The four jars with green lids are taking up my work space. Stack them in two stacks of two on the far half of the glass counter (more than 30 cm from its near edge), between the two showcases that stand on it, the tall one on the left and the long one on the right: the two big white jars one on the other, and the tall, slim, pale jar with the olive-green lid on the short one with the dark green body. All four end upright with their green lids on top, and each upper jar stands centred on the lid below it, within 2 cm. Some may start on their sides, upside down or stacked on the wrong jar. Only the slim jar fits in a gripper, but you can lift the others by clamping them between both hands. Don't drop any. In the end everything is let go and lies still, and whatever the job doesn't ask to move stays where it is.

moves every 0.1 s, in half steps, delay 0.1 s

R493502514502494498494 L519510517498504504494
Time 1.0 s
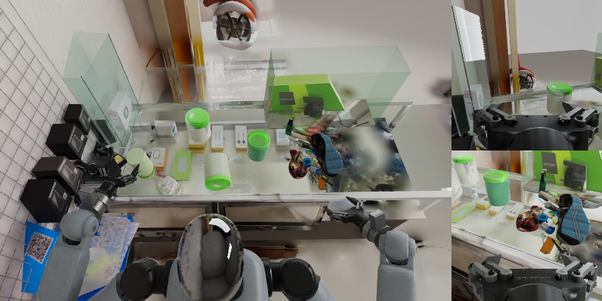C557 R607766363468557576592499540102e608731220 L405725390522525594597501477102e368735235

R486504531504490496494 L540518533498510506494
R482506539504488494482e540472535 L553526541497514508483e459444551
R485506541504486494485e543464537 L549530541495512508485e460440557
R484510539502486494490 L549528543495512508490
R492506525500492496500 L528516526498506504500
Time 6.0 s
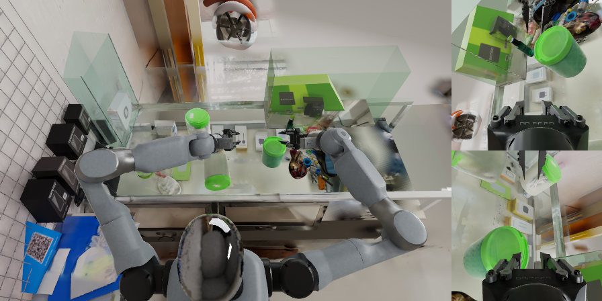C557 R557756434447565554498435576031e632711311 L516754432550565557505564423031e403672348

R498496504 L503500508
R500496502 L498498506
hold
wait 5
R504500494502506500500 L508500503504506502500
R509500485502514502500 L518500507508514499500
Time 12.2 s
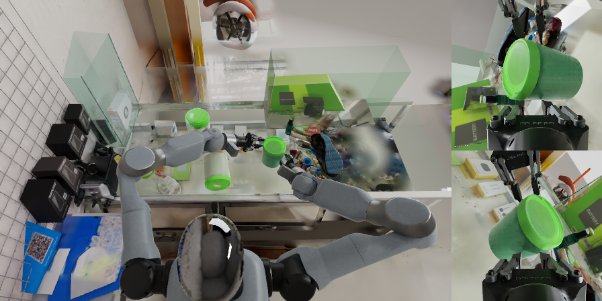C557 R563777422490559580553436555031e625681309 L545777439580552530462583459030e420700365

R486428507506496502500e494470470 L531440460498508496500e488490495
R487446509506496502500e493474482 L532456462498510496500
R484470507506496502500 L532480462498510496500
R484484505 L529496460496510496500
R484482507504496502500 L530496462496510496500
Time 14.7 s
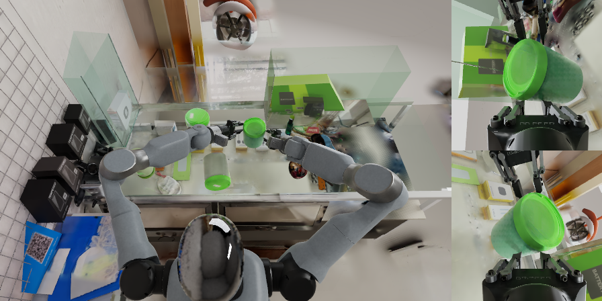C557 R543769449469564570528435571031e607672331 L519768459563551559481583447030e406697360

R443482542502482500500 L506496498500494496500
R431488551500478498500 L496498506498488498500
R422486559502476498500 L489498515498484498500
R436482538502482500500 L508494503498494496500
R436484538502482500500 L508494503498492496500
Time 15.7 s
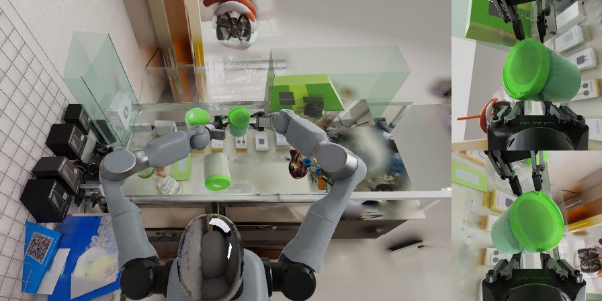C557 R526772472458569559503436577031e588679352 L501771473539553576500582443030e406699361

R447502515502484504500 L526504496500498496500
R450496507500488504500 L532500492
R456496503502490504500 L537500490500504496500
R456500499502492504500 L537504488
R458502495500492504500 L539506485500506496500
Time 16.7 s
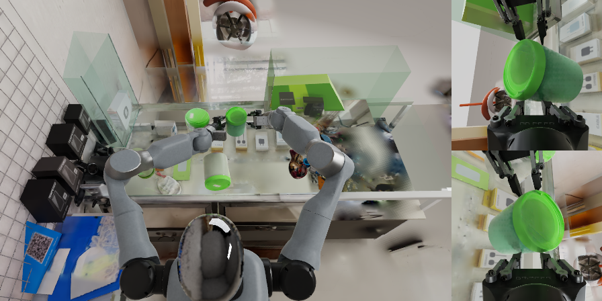C557 R524777477455569557499435576031e583685357 L498776476533551579505583444030e409701362

R459506485498492504500 L543510479498508498500
R459502485498492504500 L543508477498508498500
R459502485498492504500 L543508477498508496500
R459502485498492504500 L543508477496510496500
R459502485498492504500 L542506475496510496500
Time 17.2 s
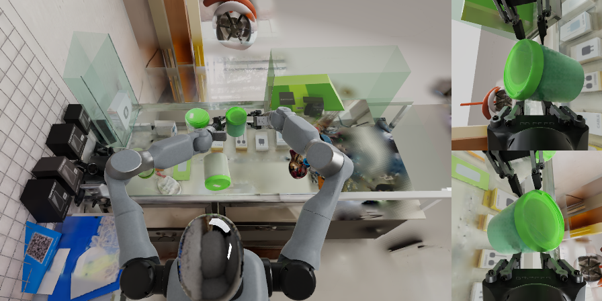C557 R523777478455569557498435576031e583686358 L498776477533551579505583444030e409701362

R459502485498492504500 L542506475498508498500
R459502485498492504500 L542506475498508498500
R459502485498492504500 L542506475498510496500
R459502485498492504500 L543506477496510496500
R459502485498492504500 L543506477496510496500
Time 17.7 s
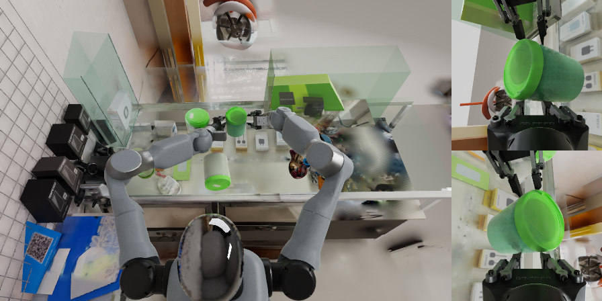C557 R523778478455569557498435576031e583686358 L498776477533551579505583444030e409701362

R459502485498492504500 L543504477498508498500
R459502485498492504500 L542504475498508498500
R459502485498492504500 L542504475498508498500
R459502485498492504500 L542504475498510496500
R459502485498492504500 L542504475498510496500
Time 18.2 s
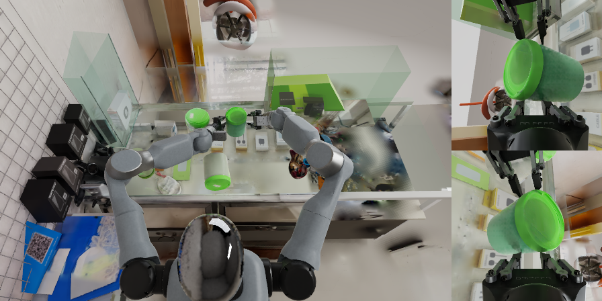C557 R523778478455569557498435576031e583686358 L498776477533551579505583444030e409701362

R475500492498492504500 L525502486498510496500
R492500497498492504500 L508500495498508498500
R506500496502490502500 L493498490500510500500
R522498493506490498500 L481494485504512502500
R523496484514486495500 L474490476510514507500
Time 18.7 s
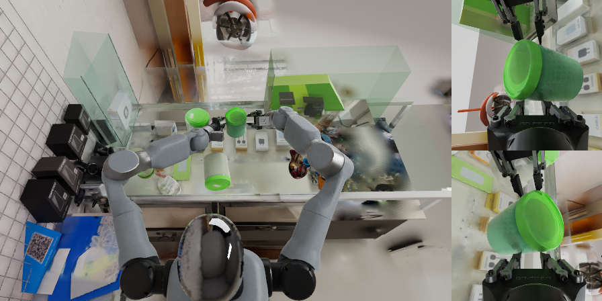C557 R524777477451568555495435575031e584687357 L497776475538551577502583444030e406700361

R521496477520482493500 L478490467515518513500
R508500465521478491500 L489490457515524515500
R502498462523476488500 L493490452517526515500
R497498460521474489500 L493488454519526515500
R496498462521474491500 L495492452517526515500
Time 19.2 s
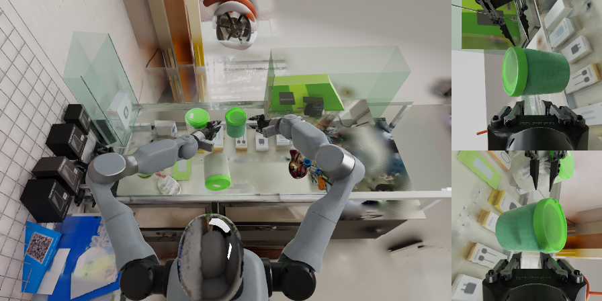C557 R526776471446560558476422558031e589683353 L493774466547545576482589458030e397695356

R496498464523476490500 L495490456517526515500
R495500460523476488500 L495490456517526515500
R491498460523474488500e527498482 L495490456517526515500
R492496462523474490500e527502482 L495488458517526513500
R492492464524476492500 L491488458517526513500
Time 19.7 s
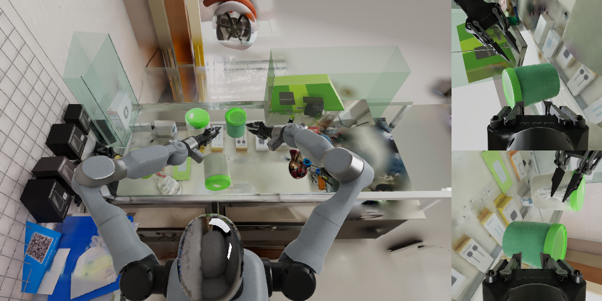C557 R524775462437553557456416531031e594681349 L492771455559540570462590480030e391690350

R491496460523476490500 L489490459517524515500
R493496460523476490500 L487490461517524515500
R493496460521476491500 L489488459515526513500
R493496460521474491500 L482488463515526513500
R493494460523474490500 L482488463517526515500
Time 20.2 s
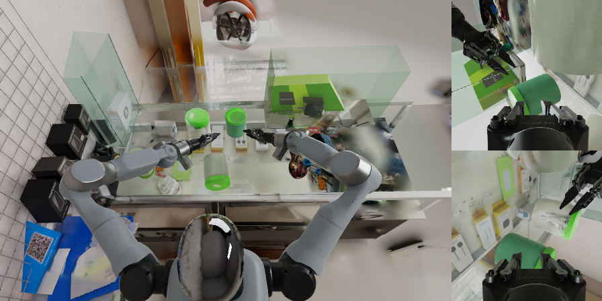C557 R520773452428547552445416500031e598680346 L489769444570539560448586505030e386686344

R496496462523476490500 L480488463515526515500
R493494460521474491500 L480488463515526513500
R493494460521474491500 L476488467515524513500
R496492462523474490500e515500487 L474490468515524513500
R495494460521474491500e515502489 L474486470515524513500
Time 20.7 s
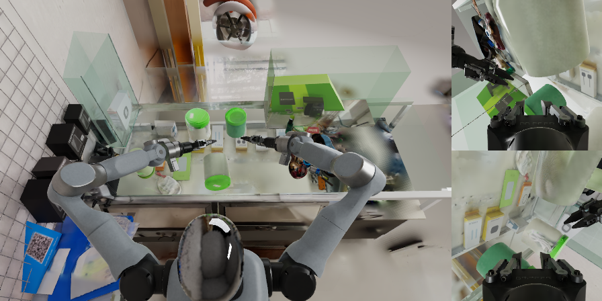C557 R518771442420543542442425468031e600679344 L484767434579541546442576531030e382681338

R492490462521474491500 L472488470513524515500
R490490463523472490500 L474486470515524515500
R494494462523474490500 L476484471515524515500
R496496464521474491500 L476488469513524515500
R494492462521472491500 L478486471515524513500
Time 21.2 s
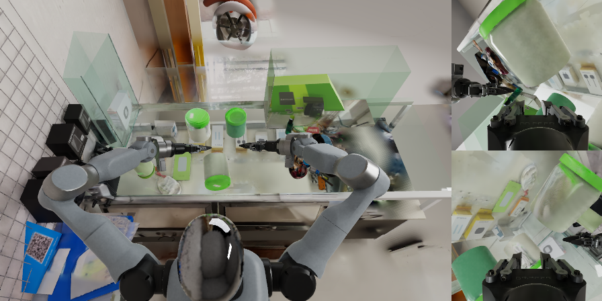C557 R515769431415543530448439440031e601678342 L478765424582547532443562554030e380677333

R496494466521472491500 L478488471515524513500
R496494468521474491500 L480488471513524515500
R496494470523474490500 L482486471513524515500
R494492468523472490500 L482486469513524515500
R494494466521472489500 L482488469513524515500
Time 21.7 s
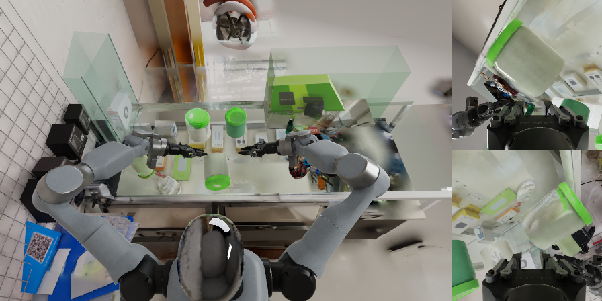C557 R513767422412545517463458417031e600676341 L474763416581555519451547573030e381672330

R496494470521472489500 L484486469515524515500
R494492470521472491500 L484486469515526515500
R496494470521472491500 L486488465513526515500
R496494468523472490500 L486488467513524515500
R496494470521474491500 L486488469511524515500
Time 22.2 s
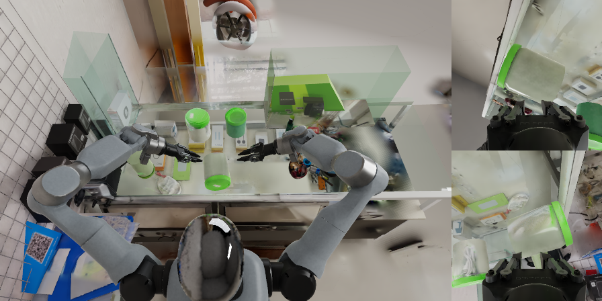C557 R511766413414551503484479404031e597672341 L469760407576565508465531588030e382667326

R497496480512484493500 L493492478507516510500
R497496484510486493500 L493492486507512508500e499494492
R499498480512484493500e502496496 L489494481507514508500e497494490
R497496482512484495500e502496496 L495488480506514506500
R497494488510488497500 L495492486504510506500
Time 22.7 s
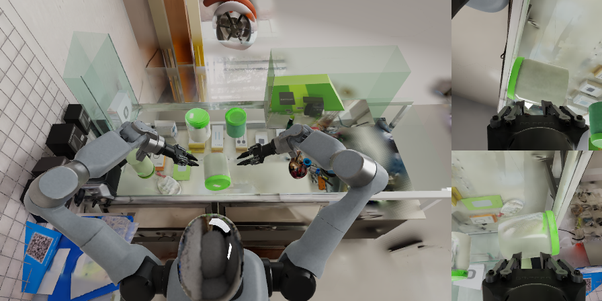C557 R511765408418556496499491400031e595669340 L466759402570571501476522595030e383664324

R497496490508490497500 L495496488502508506500
R497498490506492498500 L495496488504508504500
R497498490506492498500 L495496490504508504500
R497498490506492498500 L495496488502506504500
R497498490506492498500 L495496490502506504500
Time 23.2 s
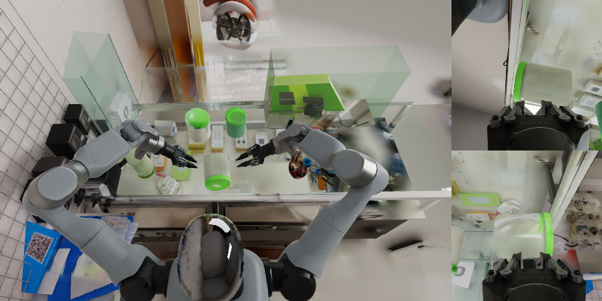C557 R510764405419559493507497400031e595668340 L465758399567574499482518597030e384662323

R497498490504492498500 L495496490502506504500
R498498494 L498498494
Re508504497
Re510504497
hold
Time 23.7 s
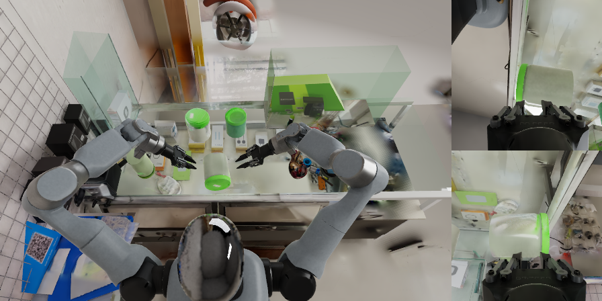C557 R509764404420560490511499401031e594668340 L465757398565576498485516597030e384661322

hold
R502500504
hold
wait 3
R498522504 L500524504
R496546506 L501548508
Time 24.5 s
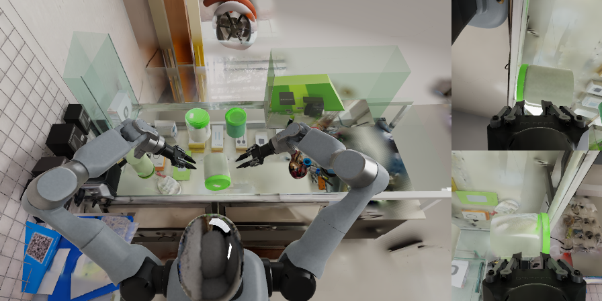C557 R510764404420560491511500401031e595669340 L465758398566576498485516598030e385661323

R492564507 L501570508
R493570509 L501574510
R493564509500498500500e502550532 L499566512
R489558509e504552530 L503562514500498500500
R483556511498498502500 L509562515
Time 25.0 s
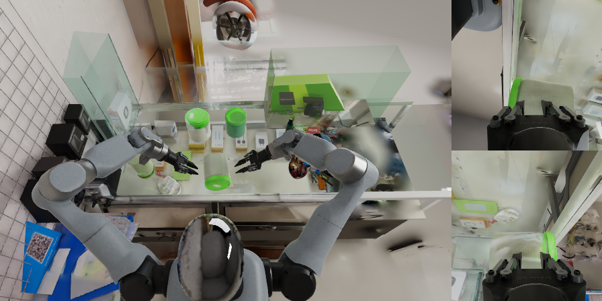C557 R508780406421560490512500401031e593677347 L465774400566576497485516597030e386667330

R474538504 L521546509
R468520500 L529528510
R466500498e500510504 L533508510
R470496494e506508500 L526504506
R471488490 L522496503
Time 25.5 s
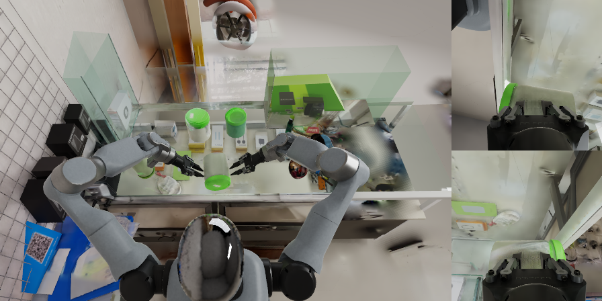C557 R502786407421560489512499401031e592683352 L470782402565576498485516597030e389670336

R471488488 L522494499
R473476488 L522480499
R475466488 L522468497
R475446488500496506500 L522446499
R475430490500498506500 L522432499
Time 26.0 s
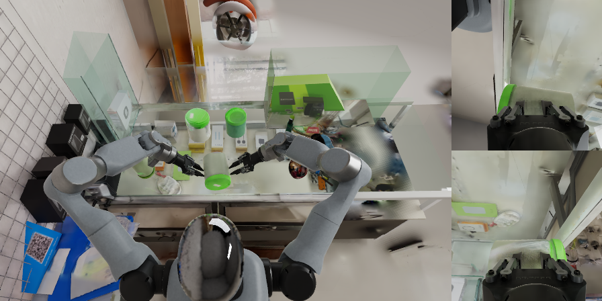C557 R502784407422562490511498401031e592681350 L471780402564577498483517597030e390669336

R476444494500498506500 L522450501
R476466494502496506500 L520476501
R473480492500496506500 L520488499
R473480492500498506500 L520488499
R473480492500498506500e504504500 L520488499
R473480492500496506500e504504500 L520488499
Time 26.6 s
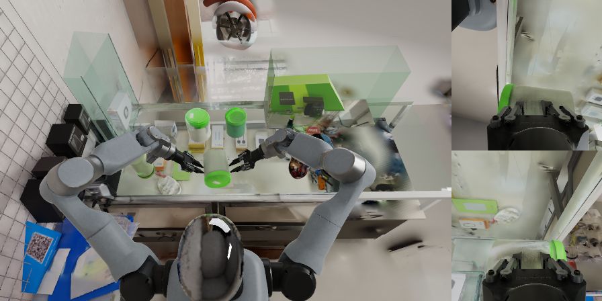C557 R502779407422562490511498401031e593678348 L471774402564577498483516597030e389666333

R474480494501496508500 L520488499
R474480494501496508500 L520488499
R474480494502496506500 L520488499
R474478494502498506500 L520488499
R474478494502498506500 L520488499
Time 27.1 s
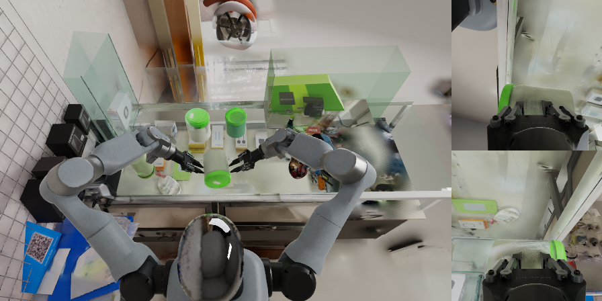C557 R502779407422562490511498401031e594679348 L471774402564577498483516597030e389666333

R473480492501496508500 L520488499
R469462486499496510500 L514470495499500490500
R465442484495496512500 L509450491497498486500
R463434484491498515500 L505446492495498482500
R465438486489498519500 L505452490493498478500
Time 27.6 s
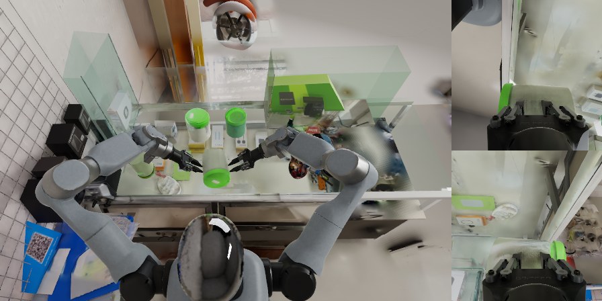C557 R501775405421560488511495401031e595679347 L470769401567574497483519597030e387666331

R465442488489500521500 L506458494492496476500
R467448490489500519500 L508460495492496476500
R469450490487500519500 L510464495492496476500
R469452492487502519500 L508468497492496476500
R472454494487502519500 L510470497490496477500
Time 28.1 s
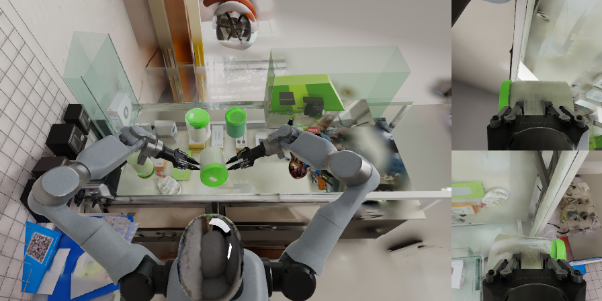C557 R498767403414549483510484402031e598681347 L468762399579561495483529594030e380671327

R472454494487500521500 L510470497490496477500
R472454494487502521500 L510470497490496477500
R474456496487502519500 L512470497490496477500
R474456496487502519500 L512470497491496479500
R474456496487504519500 L512470499491496479500
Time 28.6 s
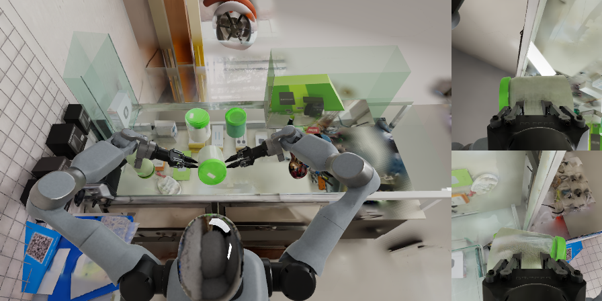C557 R497761402408535481509473404031e600686347 L467757399589546495484540590030e375677326

R474456498485504519500 L512470499489494479500
R474456496485502519500 L510472499489494479500
R474456500485504519500 L510472501489494481500
R474454502485504517500 L510472503487494481500
R474452504485504517500 L512470503487494481500
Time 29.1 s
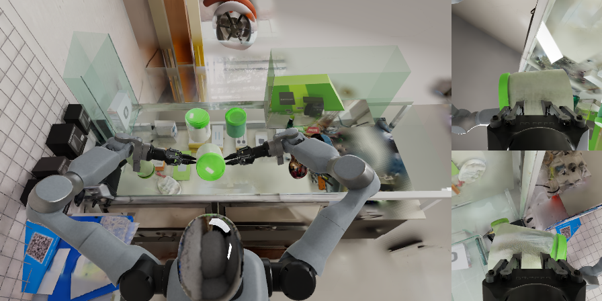C557 R496756403404522483508461408031e602690347 L466751400595530498485551585030e371682325

R474452506485504519500e508524501 L510472505487494481500
R475452510483506519500e508526503 L512472507485494481500
R475450514481506519500 L513474509483494483500
R473450518483506517500 L513472513483494483500
R473450518483506517500 L513472515483494483500e492522501
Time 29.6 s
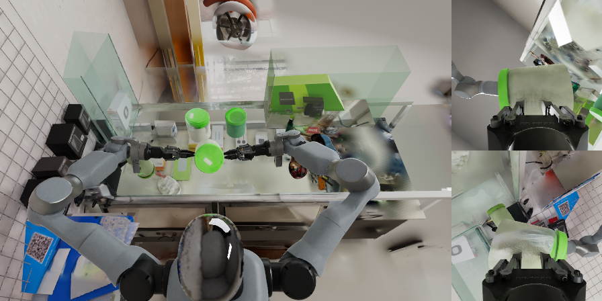C557 R495749407401508488506447416031e605695347 L465745405599515505487564576030e370686325

R471452522481506517500 L513472517483492485500e492522501
R471454524479506515500 L513472521481492485500
R470458526479506513500e497522508 L514474525481492485500
R468460528481506513500e495524510 L514476527481490485500
R468460532481506515500 L516476529481490487500
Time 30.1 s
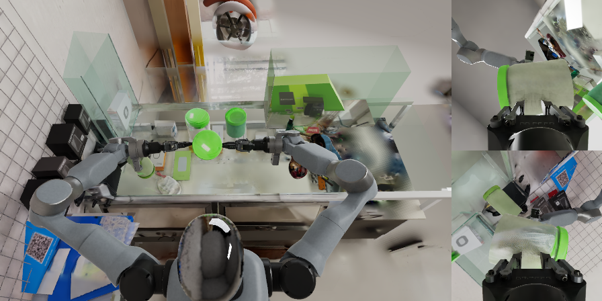C557 R493742415400495497505432427031e605699348 L464738414599503515488577563030e368690326

R466462532481506513500 L514480527481492487500
R462470533481504511500 L512486529481490489500
R460474533479504511500 L514486533481490489500
R458478535479506509500 L514488533481490489500
R458480533480506507500 L514492533481488489500
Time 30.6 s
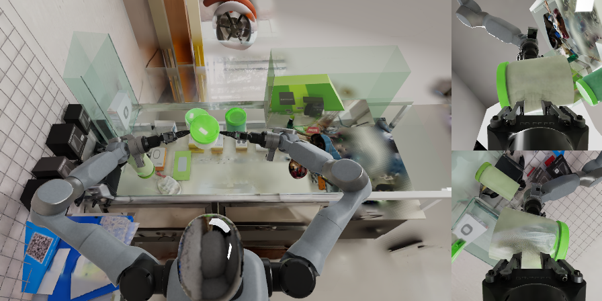C557 R490736428402485510506420441031e603703351 L461733426595495530489587547030e368690326

R456484531480504507500 L514492535481488491500
R454486533480504507500 L516496531479490491500
R452488533480504507500 L518502531479490491500
R452490531480504505500 L520502531481490491500
R452494531480504503500 L522506529481492491500
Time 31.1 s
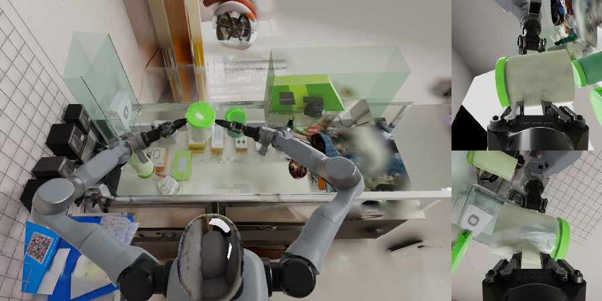C557 R486734442404483523506410457031e599705354 L457731440587493548491595531030e369690327

R452496529480504503500 L522508527479492491500
R448500525480504501500e477508516 L522508529480492493500e507504512
R447502523480504501500 L524508529482492493500e507502512
R445498522482504501500 L524506529482492493500
R443500518482502501500 L524506527482494495500
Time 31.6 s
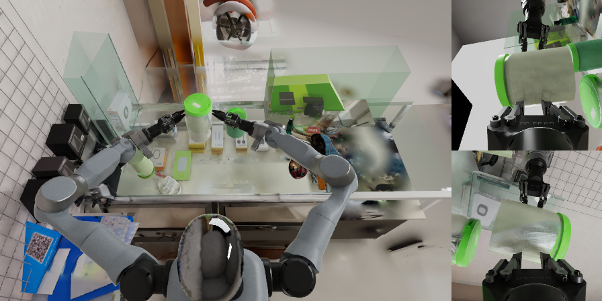C557 R482735455408487537503404474031e595706357 L454733452578496563495599513030e370691329

R450496501488498501500 L533500508490500497500
R450496495490496501500 L534498506492502497500
R450498497490496501500 L535502508488502497500
R450498495490496501500 L535502508490502499500
R451498489492496501500 L536500502492504499500
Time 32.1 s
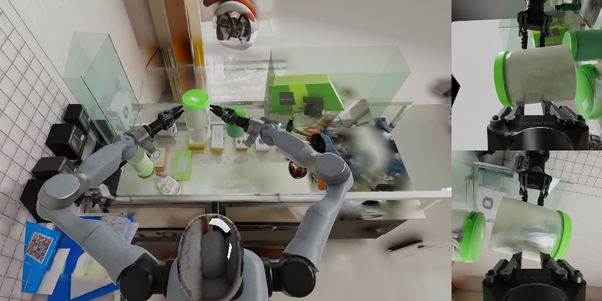C557 R480737463411492545501401484031e592706359 L451735460572501570497600501030e372690331

R451496485494494500500 L538498498494504498500
R451496485494494500500 L540498495494506498500
R453496483496492500500 L542496493496506498500
R455494481496492500500 L542496491496508498500
R455496481496494500500 L542498491496508498500
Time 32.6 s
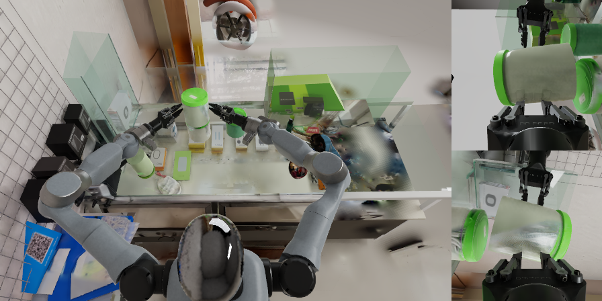C557 R478738466412495548500401489031e590706360 L450737463568504573498600496030e373689332

R453496481496494500500 L542496491496508498500
R453496479496492502500 L541498489496508498500
R454494475498490502500 L543496487498508498500
R456494473498490502500 L545494485498510498500
R456494473498490502500 L545494483500510498500
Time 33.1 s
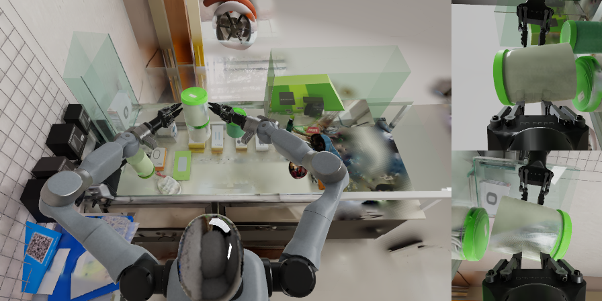C557 R478738467413496549500400492031e589705360 L449737465567505574499600494030e374689333

R456494471500490500500 L545494481500510498500
R456494471500490500500 L545496481500510498500
R456496471500490500500 L545496481498510498500
R456496471498490500500 L545496481498510498500
R456496471498490502500 L547496481500510500500
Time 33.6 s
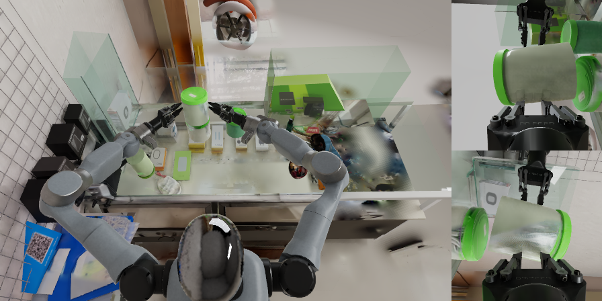C557 R478738467413496549500400492031e589705360 L449737465567505574499600494030e374689333

R458496471500490502500 L547494481500512500500
R458496471500490502500 L547494481500512498500
R458496473500492500500 L547494481500512498500
R458496473500492500500 L547496481498510498500
R458496471498490500500 L547496481498510500500
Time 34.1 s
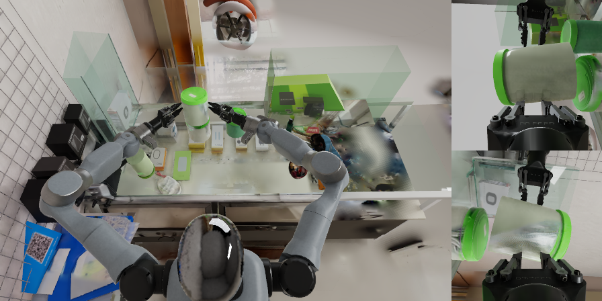C557 R478738467413496549500400492031e589706360 L449737465567505574499600494030e374689333

R455494481498494500500 L548494491498508498500
R453492491498496500500 L548492501498504498500
R450500497498496500500 L549500509500502498500
R450504497500496500500 L549504509
R449510493 L550510505500506498500
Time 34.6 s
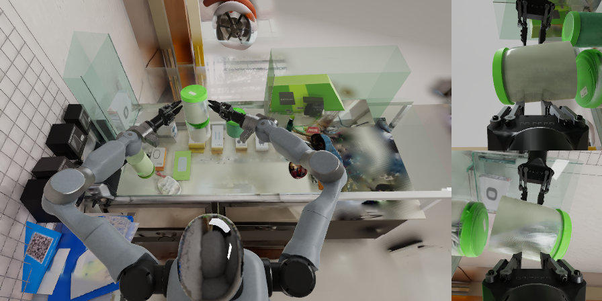C557 R477739471415497552499400492031e587706361 L449738470563505577499600494030e375689335

R451502485500494502500 L550500495500508498500
R452504477500492502500 L553502487500510498500
R450506475498492502500 L551504487500510498500
R450510473498490502500 L551508487498510498500
R450508473500490502500 L551506485498512498500
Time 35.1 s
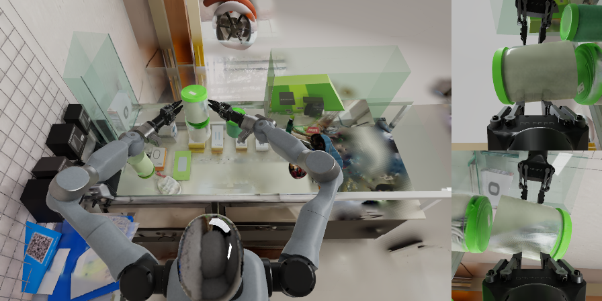C557 R477741474416497554499400492031e585708362 L449741472561505579499600494030e377690338

R452506473500490500500 L553506485500512498500
R452508473498490500500 L553506485500512498500
R452508473498490500500 L553506485498510498500
R450506471498490500500 L553504483498510498500
R452504471498490500500 L553502483498512498500
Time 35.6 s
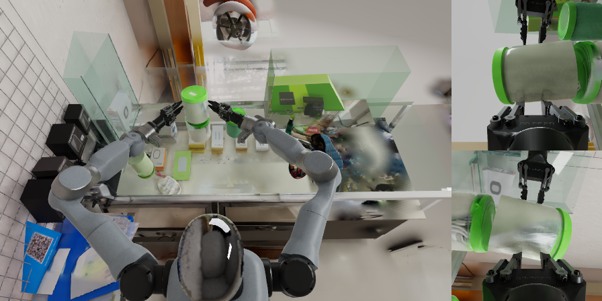C557 R477743475416497555499400492031e584709363 L448742473561505579500600494030e378691339

R452504471498490500500 L553502481498512498500
R452504469498490502500 L553502481498512498500
R452504469498490502500 L553502481498512498500
R452504469498490500500 L553502481498512498500
R452504471498490500500 L553502481498512498500
R452504471498490500500 L553502481498512498500
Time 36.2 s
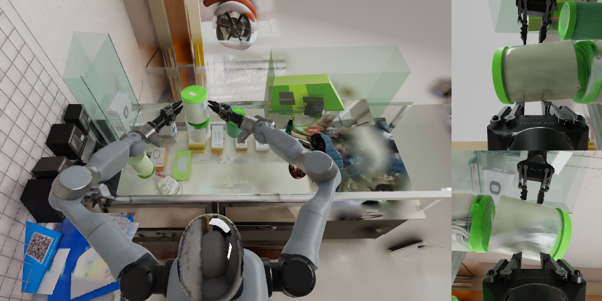C557 R477743475416496555499400492031e584709363 L448743473561505579500600494030e378691339

R452504469498490500500 L553500481498512498500
R458504469504490500500 L547502479496512498500
R464506470508490501500 L541504477496512498500
R468510468512490501500 L536506474494512498500
R470510470514492501500 L532508472494510498500
R472508474512492501500 L531506476494510498500
R472508476510492501500 L533506476494508498500
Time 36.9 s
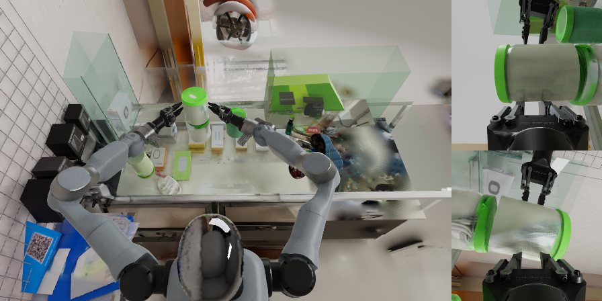C557 R477744473415490553500402482031e584712363 L449744472562507578500600491030e377691338

R472508476510494501500 L531506478496508498500
R472508476510494499500e482496507 L529506478496508498500
R472508476510494499500e480494507 L529506478496508498500
R473506478508494499500 L529504478496506498500
R473504480504494500500 L529502482496506498500
